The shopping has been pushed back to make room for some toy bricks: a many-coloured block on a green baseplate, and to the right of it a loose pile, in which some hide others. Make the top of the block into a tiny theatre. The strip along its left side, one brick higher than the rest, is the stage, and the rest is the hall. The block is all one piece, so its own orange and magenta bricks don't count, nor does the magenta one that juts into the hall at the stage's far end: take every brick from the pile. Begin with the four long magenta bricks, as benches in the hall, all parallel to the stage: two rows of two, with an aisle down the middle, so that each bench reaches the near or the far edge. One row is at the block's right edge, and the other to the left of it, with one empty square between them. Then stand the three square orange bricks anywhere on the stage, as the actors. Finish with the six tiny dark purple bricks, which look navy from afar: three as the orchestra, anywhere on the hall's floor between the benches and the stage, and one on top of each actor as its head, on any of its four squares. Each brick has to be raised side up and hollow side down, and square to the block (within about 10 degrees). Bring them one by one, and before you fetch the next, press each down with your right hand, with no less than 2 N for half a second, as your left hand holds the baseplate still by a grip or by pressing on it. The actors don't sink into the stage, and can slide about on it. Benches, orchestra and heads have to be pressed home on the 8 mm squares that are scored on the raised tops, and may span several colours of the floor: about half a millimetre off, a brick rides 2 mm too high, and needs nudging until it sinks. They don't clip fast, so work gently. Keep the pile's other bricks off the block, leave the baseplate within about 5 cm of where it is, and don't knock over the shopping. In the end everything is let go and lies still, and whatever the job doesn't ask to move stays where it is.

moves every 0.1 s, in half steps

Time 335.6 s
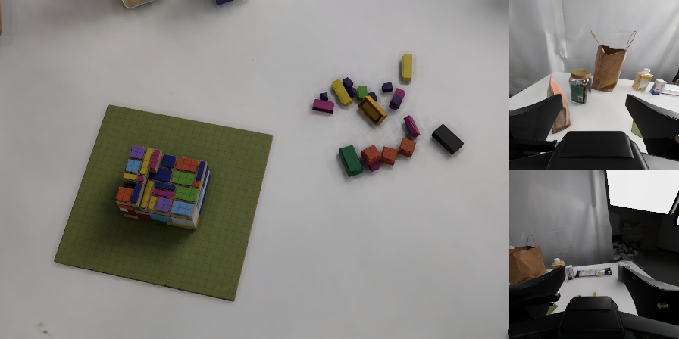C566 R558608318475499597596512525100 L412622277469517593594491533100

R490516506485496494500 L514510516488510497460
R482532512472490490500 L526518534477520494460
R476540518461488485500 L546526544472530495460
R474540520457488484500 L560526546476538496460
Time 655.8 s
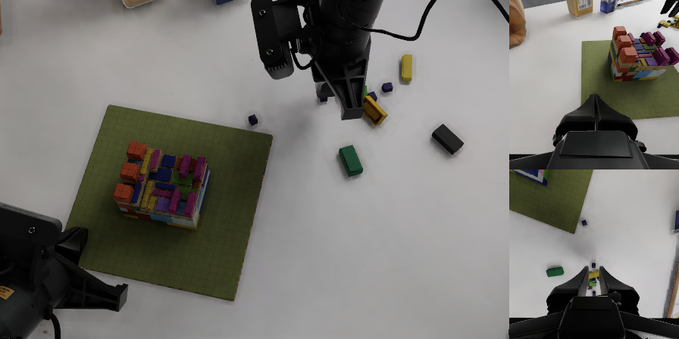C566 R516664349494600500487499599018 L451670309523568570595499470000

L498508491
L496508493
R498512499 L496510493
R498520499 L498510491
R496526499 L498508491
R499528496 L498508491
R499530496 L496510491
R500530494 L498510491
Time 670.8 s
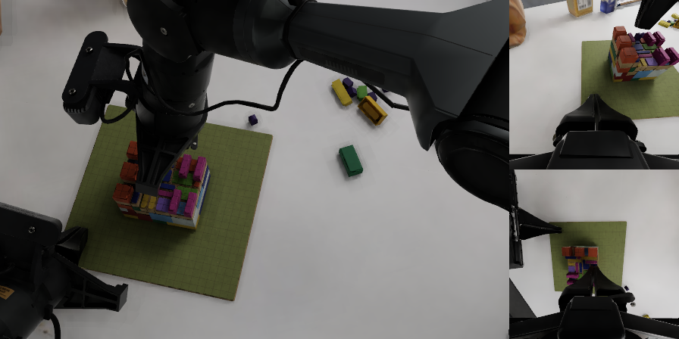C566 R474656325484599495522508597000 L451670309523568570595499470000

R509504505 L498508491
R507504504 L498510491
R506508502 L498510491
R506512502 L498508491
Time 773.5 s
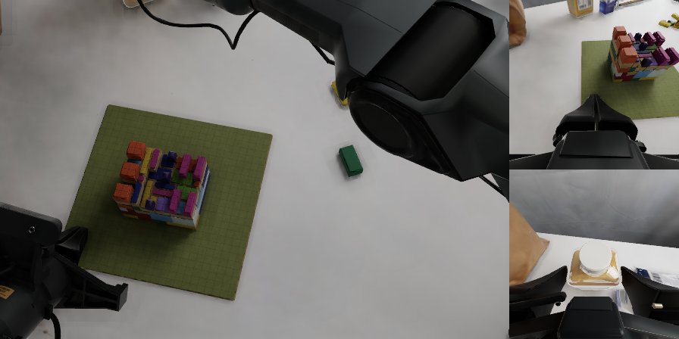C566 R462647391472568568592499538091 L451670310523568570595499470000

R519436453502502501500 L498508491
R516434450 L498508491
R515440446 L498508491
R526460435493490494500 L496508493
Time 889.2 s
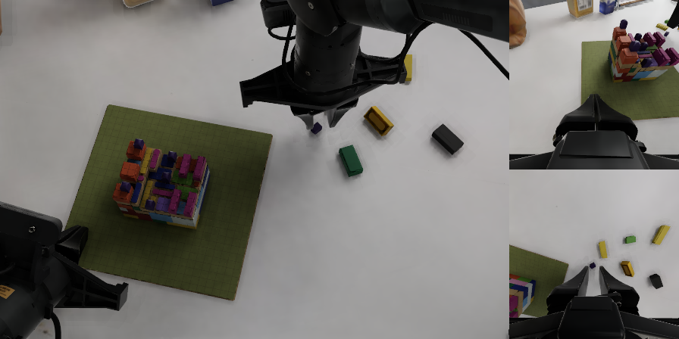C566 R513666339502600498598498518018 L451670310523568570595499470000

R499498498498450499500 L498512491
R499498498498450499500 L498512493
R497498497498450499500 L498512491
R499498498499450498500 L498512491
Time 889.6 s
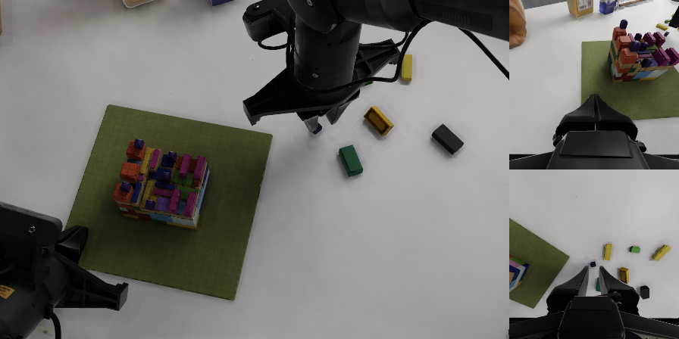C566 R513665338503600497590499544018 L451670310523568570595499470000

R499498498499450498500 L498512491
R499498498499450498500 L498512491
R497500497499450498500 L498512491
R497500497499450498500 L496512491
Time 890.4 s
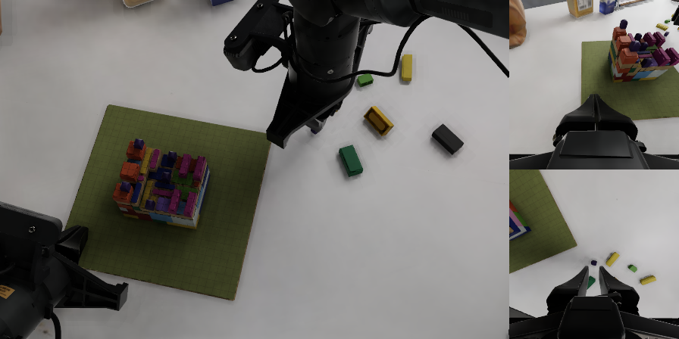C566 R513664338505600497558500582018 L451670310523568570595499470000

R499502498501448496500 L498512491
R499502498501448496500 L499512489
R497500497501448496500 L499512489
R496500499501448496500 L498512491
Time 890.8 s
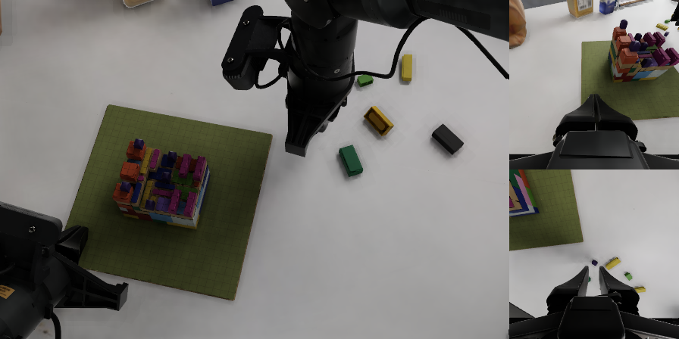C566 R513664338506600498531500595018 L451670310523568570595499470000

R496500499503446497500 L498512491
R498500499503446497500 L498512491
R498500499503446497500 L498512491
R496502499503448497500 L498512491
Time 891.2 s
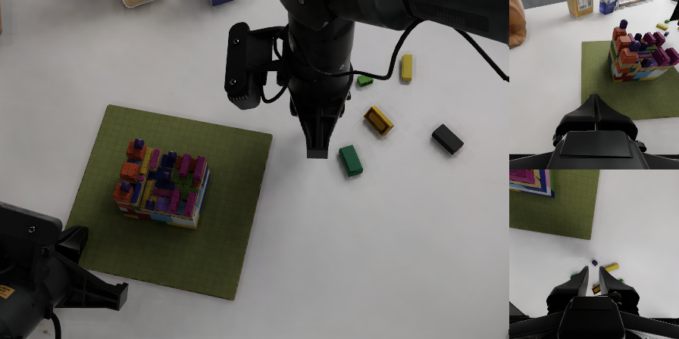C566 R514663338507600500504500600018 L451670310523568570595499470000

R496502499503448497500 L498512491
R496502499502448499500 L498512491
R498502499502446499500 L498512493
R499504498503446497500 L498512493
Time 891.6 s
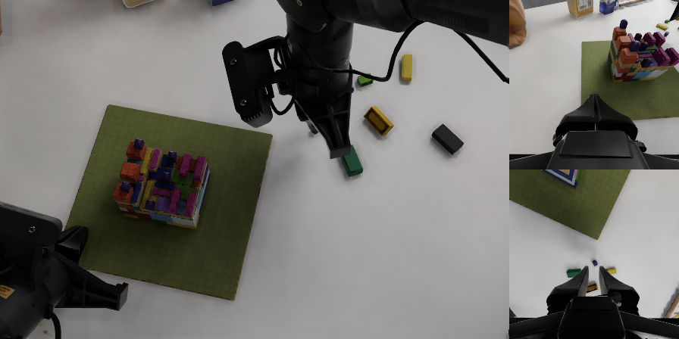C566 R514663338507600501480501598018 L451670310523568570595499470000

R499504496503448497500 L498512493
R499506498503448497500 L498512491
R496506499502448499500 L498512491
R496508499504448499500 L498512491
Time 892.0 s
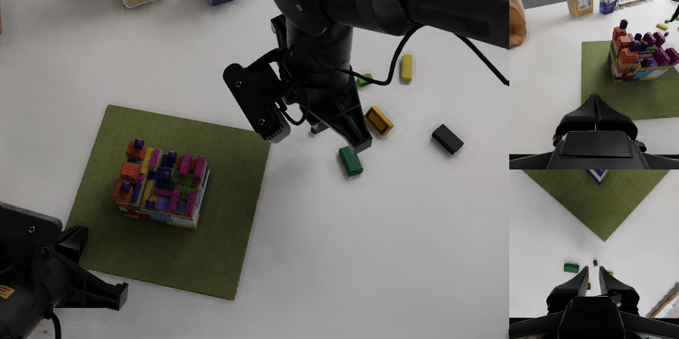C566 R514663338507600503452501588018 L451670310523568570595499470000

R497508497504448499500 L498512491
R497508497504464499500 L498512491
R498506499502478499500 L498512491
R498504499502490499500 L498512491
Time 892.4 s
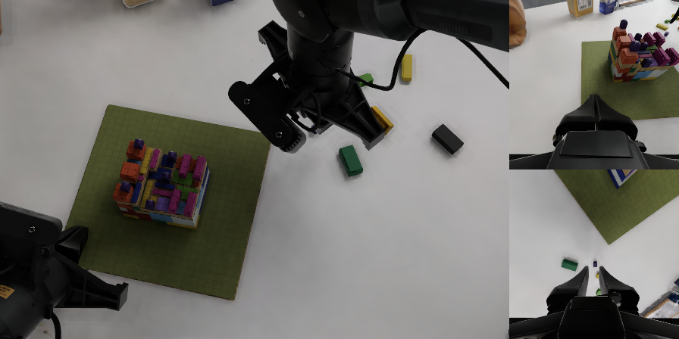C566 R514663338506600505437500578018 L451670310523568570595499470000

R498504499 L498512491
R498504499 L498512491
R498504499 L498512491
R499504498 L498512491
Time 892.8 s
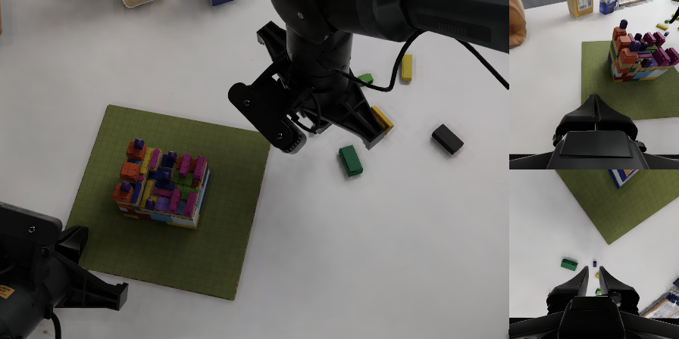C566 R514664338507600506436500577018 L451670310523568570595499470000

R499504498 L499512489
L499512489
L498512491
L498512491
L498512491
L500512492
L500512494
R500512500 L498512491
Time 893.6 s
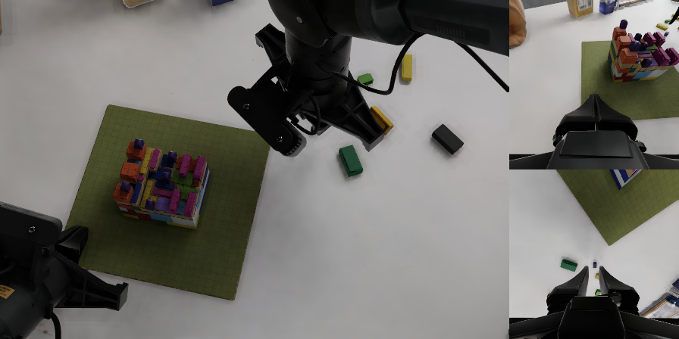C566 R513664338507600506435500576018 L451670310523568570595499470000

R499522502498502501500 L498512491
R501528502 L498512491
R501526502 L498512491
R500524500 L498512491
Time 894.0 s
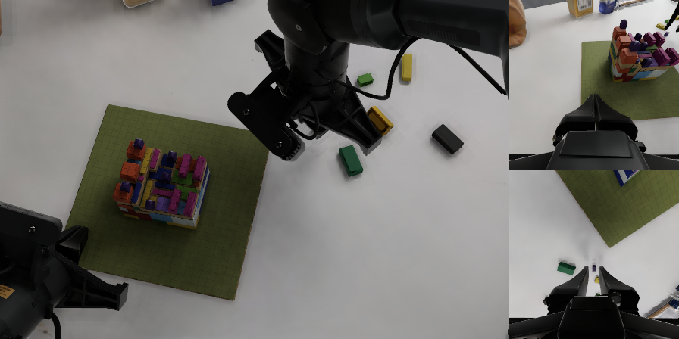C566 R513667338506600506435499576018 L451670310523568570595499470000

R500522500 L498512491
R502522501 L498512491
R502524499 L496512491
R502522499 L496512491
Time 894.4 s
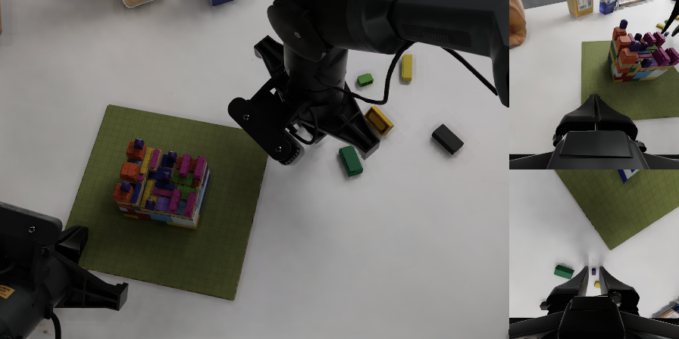C566 R513670338506600506435499576018 L451670310523568570595499470000

R502516501 L498512493
R502510501 L498512491
R502506501 L498512491
R502506501 L498512491
R502506501 L498512491
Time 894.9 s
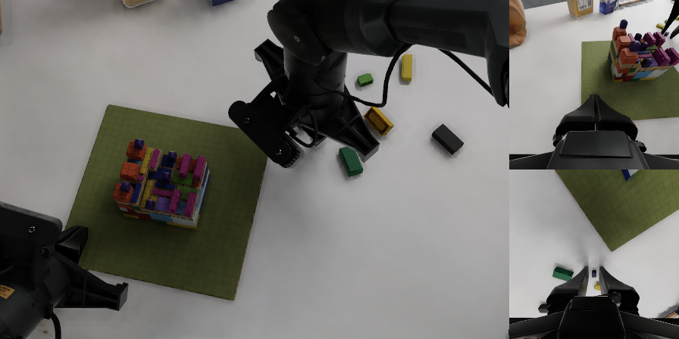C566 R513671338506600506435500576018 L451670310523568570595499470000

R502504501 L498512491
R502502501500502500482 L498512491
R502502501500502500482 L498512493
R502502501500502500493 L498512493
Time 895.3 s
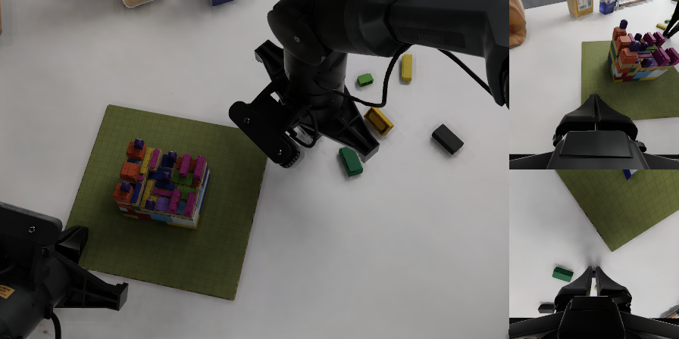C566 R513671338506600506435500576006 L451670310523568570595499470000

R502502501500502500494 L498512491
R502500501500500500494 L498512491
L498512491
L498512491
L498512491
L498512491
L498512491
L498512491
L498512491
L500512492
L500512492
L498512491
L496512491
L498512491
L498512491
L498512491
R501490498 L498512491
R501480498 L499512489
R498478499506512508494 L499512489
R495474503514522518494 L498512491
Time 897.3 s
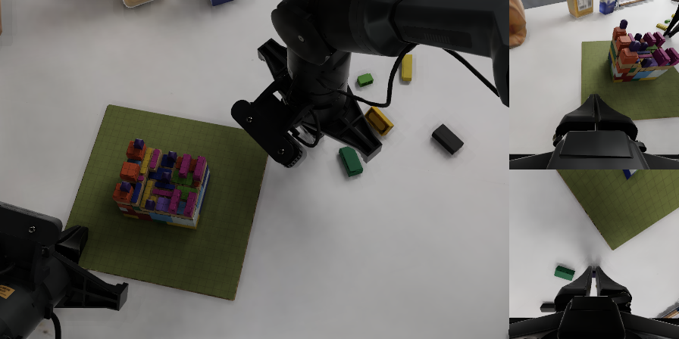C566 R514670338506600506436499577006 L451670310523568570595499470000

R490476508520530526494 L498512493
R486476515523534531494 L498512491
R481476516522536533494 L496512491
R481476516522536533494 L496512491
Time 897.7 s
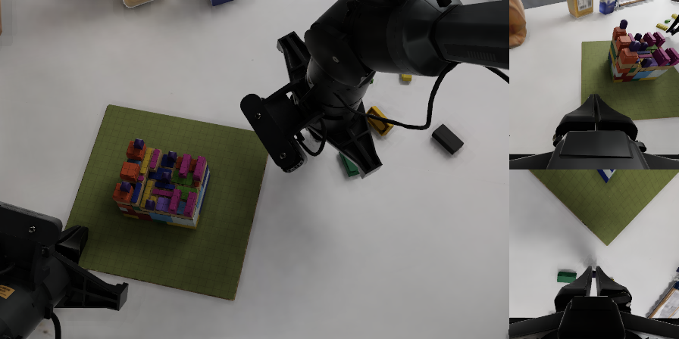C566 R514668337494598516453483586006 L451670310523568570595499470000

R479476517520534534494 L498512491
R478476519519534536494 L498512491
R478476521519532536494 L498512491
R476476520517534538494 L498512491
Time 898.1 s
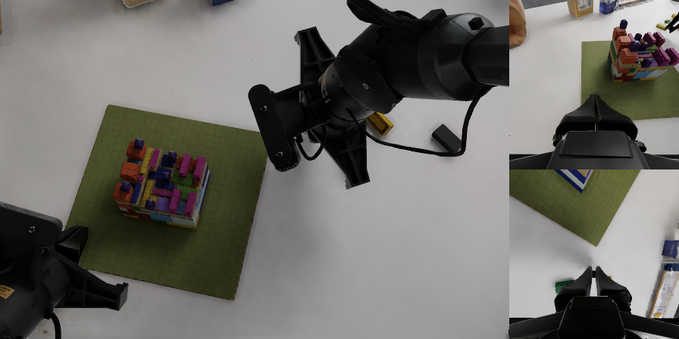C566 R512667338482594527473468591006 L451670310523568570595499470000

R474476520517534538494 L498512491
R471476521514532539494 L498512491
R469476521514532541494 L498512491
R468478520514528539494 L498512491
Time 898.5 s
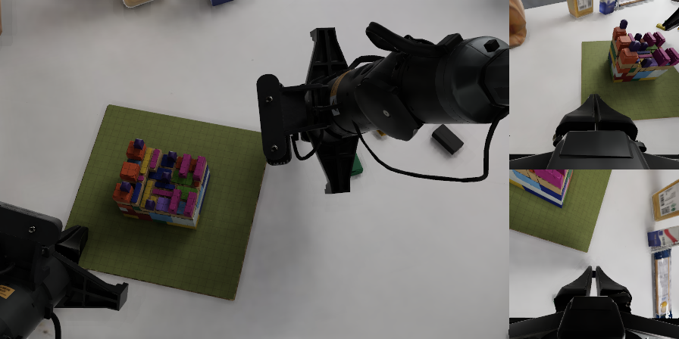C566 R509667340470588537496460592006 L451670310523568570595499470000

R469478521512530541494 L498512491
R467478522509530542494 L498512491
R467478522507530543494 L498512491
R468482520507528543494 L498512491
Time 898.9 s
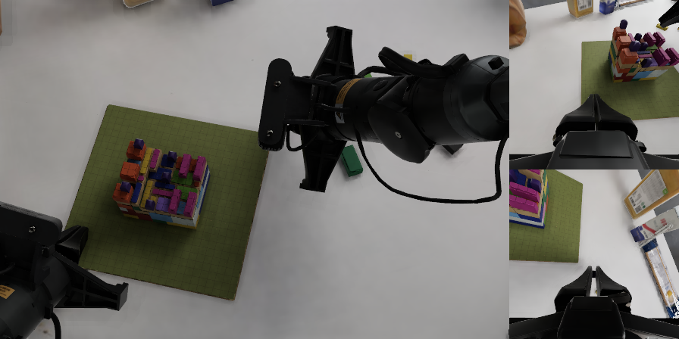C566 R506665342461580546519458589006 L451670310523568570595499470000

R468486518505526543494 L498512491
R468488518505524543494 L498512491
R467488516503524542494 L498512493
R467488516502522544494 L498512493
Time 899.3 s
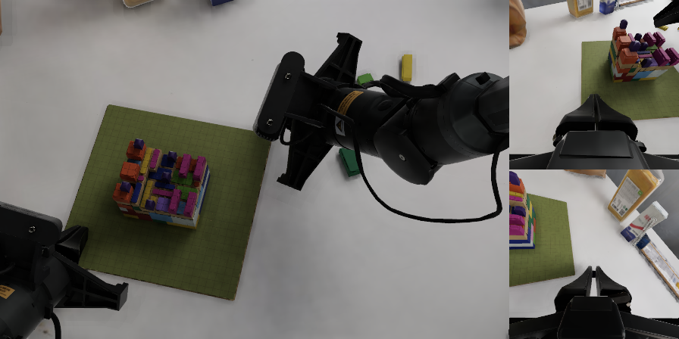C566 R503665344453571553540463584006 L451670310523568570595499470000

R467488514502522544494 L498512491
R469490516500522546494 L498512491
R471490515500520546494 L498512491
R473490515499520548494 L500512492
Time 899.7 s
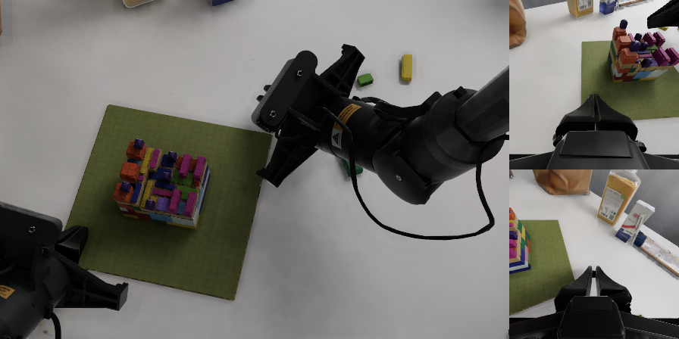C566 R499666346445558560559477577006 L451670310523568570595499470000

R474492512499520548494 L500512492
R475492510497518547494 L498512491
R479496509497514541494 L496512491
R481498509497510532494 L498512491
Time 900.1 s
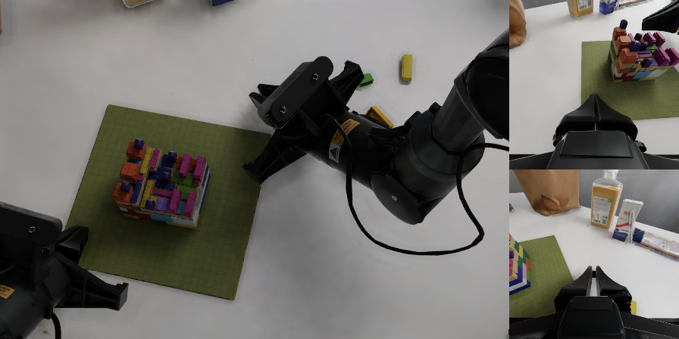C566 R497667348440548564570493571006 L451670310523568570595499470000

R483500508499508525494 L498512491
R484500506502504517494 L498512491
R484502506503502511494 L498512491
R486498506504500507494 L498512491
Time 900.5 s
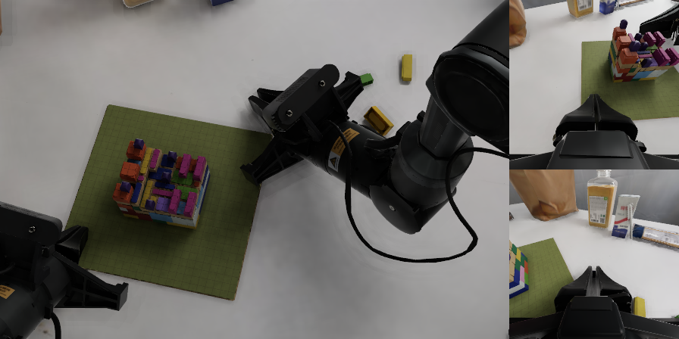C566 R496669348439544565573500569006 L451670310523568570595499470000

R486494506505500505494 L498512491
R488494505 L498512491
R488494505 L498512491
R488494505 L498512493
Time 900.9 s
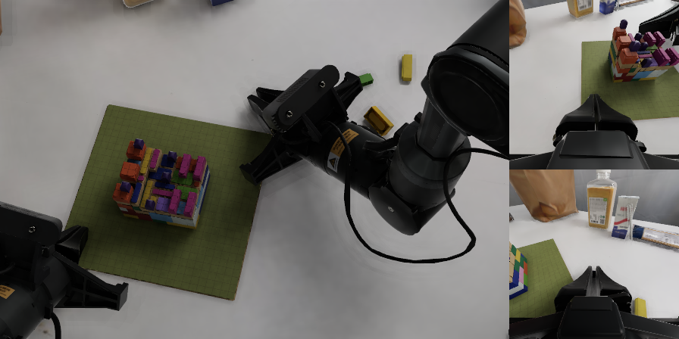C566 R496669348438543566573500568006 L451670310523568570595499470000

R488494505 L498512493
R491494504 L498512491
R493494502 L496512491
R496496501 L496512491
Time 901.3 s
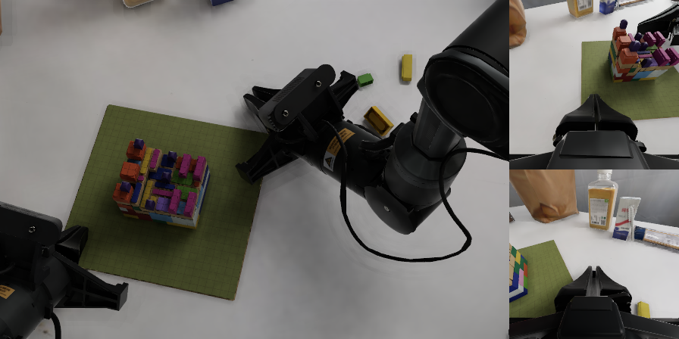C566 R495669348438543566573500569006 L451670310523568570595499470000

R498496501 L498512491
L498512491
L498512491
L498512491
L498512491
R500498500500500500514 L498512491
R500498500500500500508 L498512491
R500500500500500500505 L498512491
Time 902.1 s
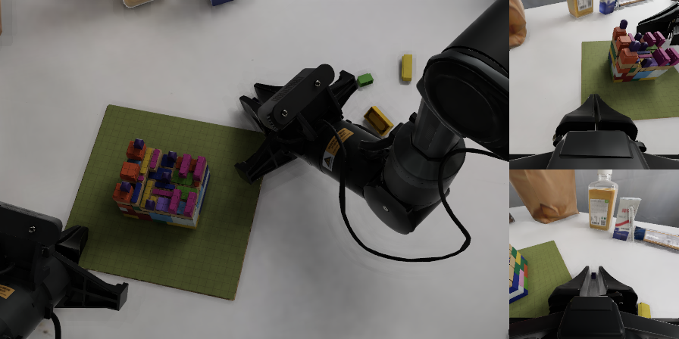C566 R494669348438542566573500569015 L451670310523568570595499470000

L498512491
L498512491
L498512491
L498512491
L498512491
L496512491
R502488501 L496512491
R502476501 L498512491
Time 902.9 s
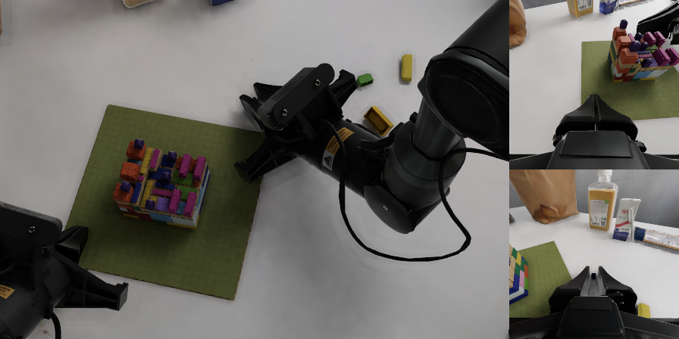C566 R494668348438542566573500569014 L451670310523568570595499470000

R504478501489500489500 L498512491
R505488497475500477500 L498512491
R508500494465498468505 L498512491
R508504494464498465505 L498512491
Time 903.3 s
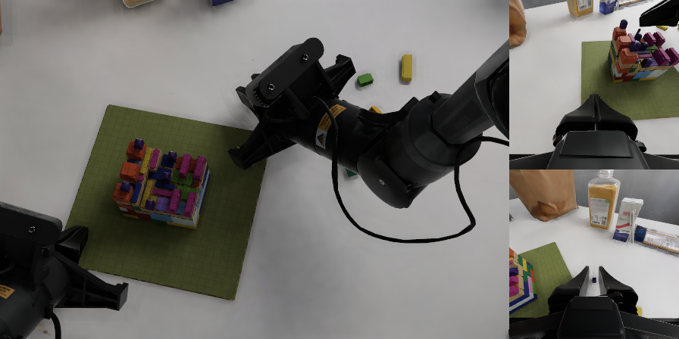C566 R494664348443555560573500569017 L451670310523568570595499470000

R510504494463500463500 L498512493
R510502494463498463500 L498512493
R510502494463498463500 L498512491
R512502493463500463500 L498512491
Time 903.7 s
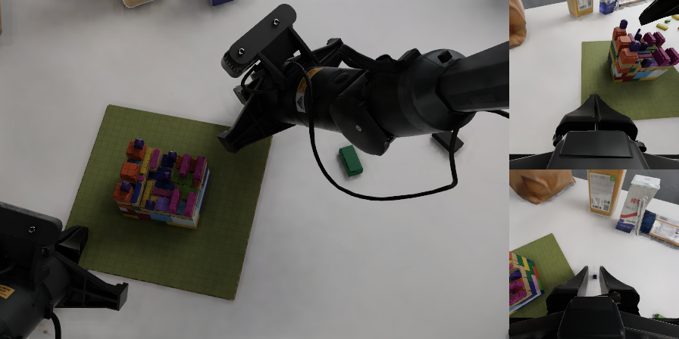C566 R494664348455576547572501569018 L451670310523568570595499470000

R514502494463500463500 L498512491
R517502492463500463500 L498512491
R515502492464498463500 L499512489
R517506492463498463500 L498512491
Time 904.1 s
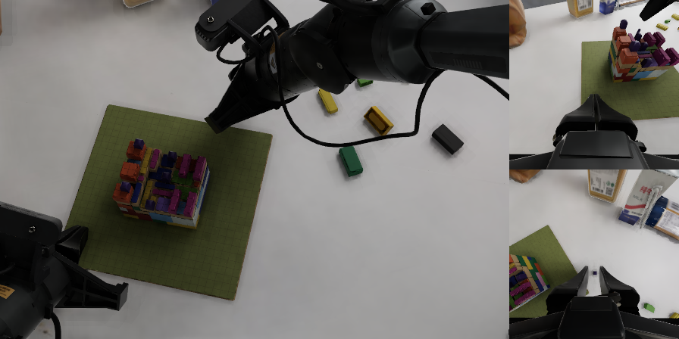C566 R494662348470590531572500569018 L451670310523568570595499470000

R517512490463498461500 L500512492
R518512488461498460500 L500512492
R518512488463500461500 L498512491
R518514486463500461500 L498512491
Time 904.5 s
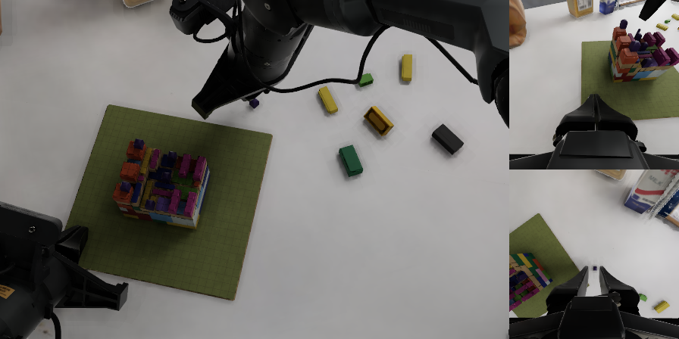C566 R494662347487598513572500569018 L451670310523568570595499470000

R516512488473498472500 L498512491
R515510490484498483500 L498512491
R515508492492498492500 L496512491
R510506494495498495500 L496512491
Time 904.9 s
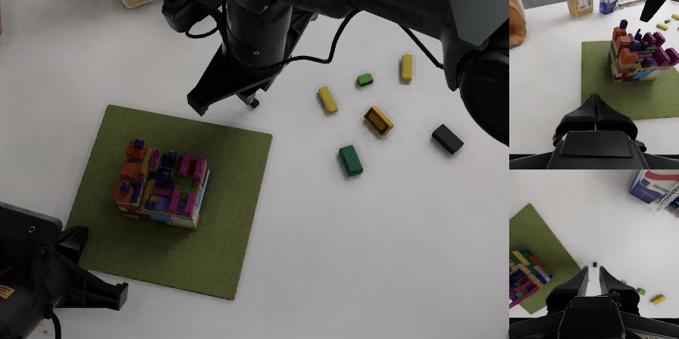C566 R495663347495600505572500569018 L451670310523568570595499470000

R509506496 L498512491
R509506496 L500512494
R507506496 L498512493
R507504498 L498512491
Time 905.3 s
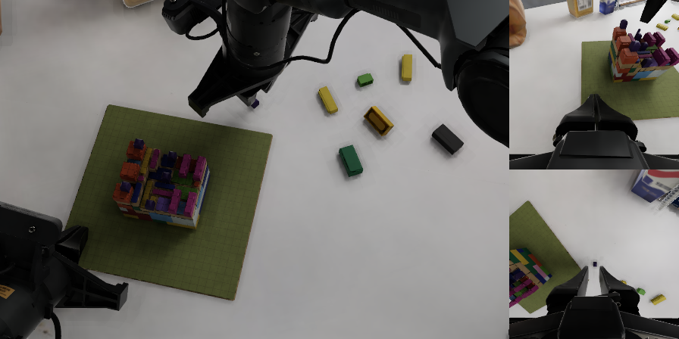C566 R495663346496600504572500570018 L451670310523568570595499470000

R504502499 L498512491
L498512491
L496512491
L498512491
L498512491
R503512505502502501500 L498512491
R502520507 L498512491
R502526507 L498512491
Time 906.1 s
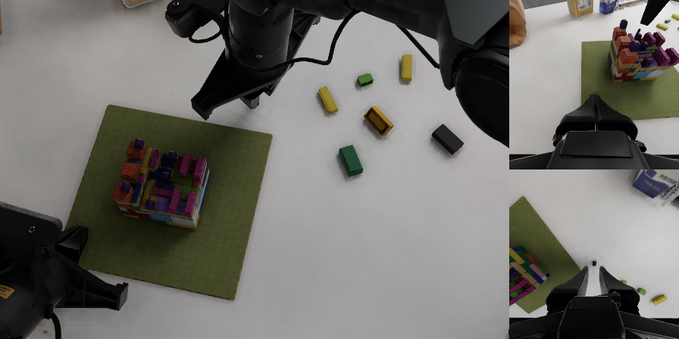C566 R496665346497600503572500570018 L451670310523568570595499470000

R502522509 L498512491
R500518508 L498512491
R498518506 L498512491
R496518505 L498512491
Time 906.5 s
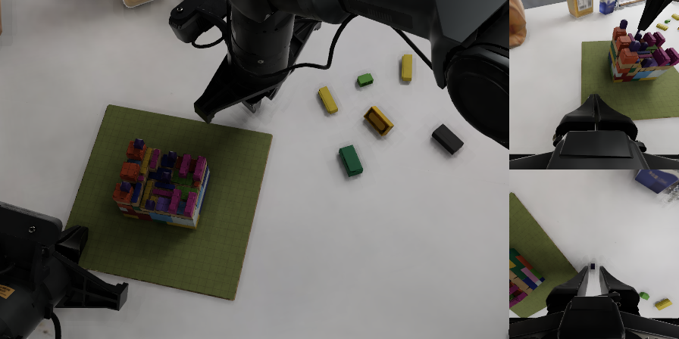C566 R497668347497600503572500569018 L451670310523568570595499470000

R497520503 L498512493
R497516503 L498512493
R499510504 L498512491
R499506504 L498512491
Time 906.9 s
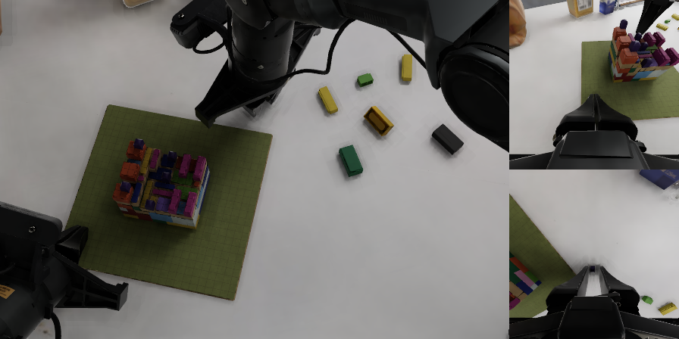C566 R497670347497600503572500569018 L451670310523568570595499470000

R497502503 L498512491
R497502503 L498512491
R497502503 L498512491
R497502503 L498512491
R499502502502502501481 L498512491
R500502500502502501481 L498512491
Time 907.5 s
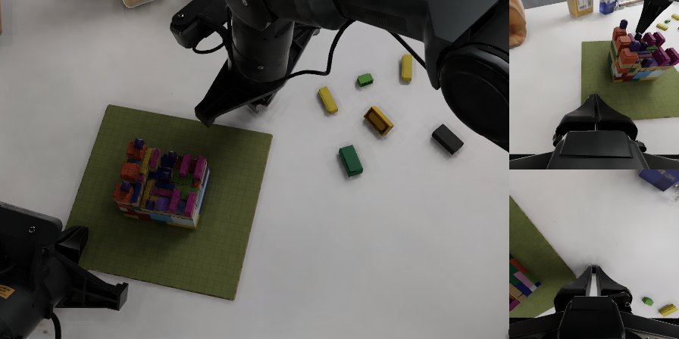C566 R496671347497600504572500569007 L451670310523568570595499470000

R500500500500500500493 L498512491
R500500500500500500494 L496512491
R500500500500500500494 L496512491
R500500500500500500494 L498512491
L498512491
L498512493
L498512493
L498512491
L498512491
L498512491
L498512491
L498512491
L498512491
L498512491
L498512491
L498512491
L498512491
R501490498 L498512491
R501480498 L496512491
R489458489499486502494 L496512491
R475436477499472504494 L498512491
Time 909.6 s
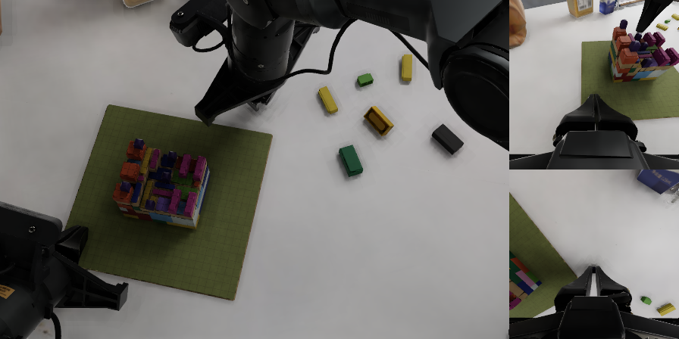C566 R496669347496600505570499571006 L451670310523568570595499470000

R453418460500462508494 L498512493
R434412447499460510494 L498512493
R424420438499464510494 L498512491
R426432436498468508494 L498512491
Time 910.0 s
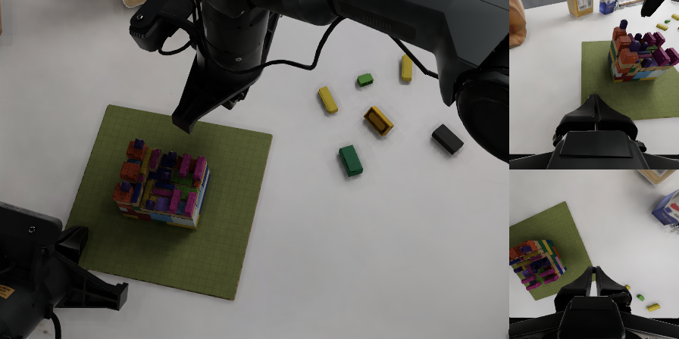C566 R487658341492600504555501584006 L451670310523568570595499470000

R439446444496474507494 L498512491
R439452444496474507494 L498512491
R437456443496472507494 L498512491
R442460449496474507494 L498512491
